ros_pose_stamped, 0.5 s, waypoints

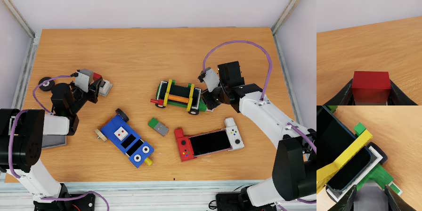R 380 -191 88, 42 27 -87, 53 -85 -1, 30. L 453 231 89, 88 -40 -27, -41 -91 1, 34. Camera 0 -3 863, 40 -1 -92, -1 -100 1
right_pose: {position: {x: 0.3796, y: -0.1913, z: 0.0882}, orientation: {x: -0.929, y: -0.265, z: -0.246, w: 0.076}}
right_gripper: {position: 0.0299}
left_pose: {position: {x: 0.4533, y: 0.2310, z: 0.0889}, orientation: {x: 0.780, y: -0.164, z: 0.590, w: 0.131}}
left_gripper: {position: 0.0338}

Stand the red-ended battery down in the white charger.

right_pose: {position: {x: 0.3795, y: -0.1913, z: 0.0882}, orientation: {x: -0.929, y: -0.265, z: -0.246, w: 0.077}}
right_gripper: {position: 0.0155}
left_pose: {position: {x: 0.4536, y: 0.2311, z: 0.0765}, orientation: {x: 0.778, y: -0.163, z: 0.593, w: 0.130}}
left_gripper: {position: 0.0229}
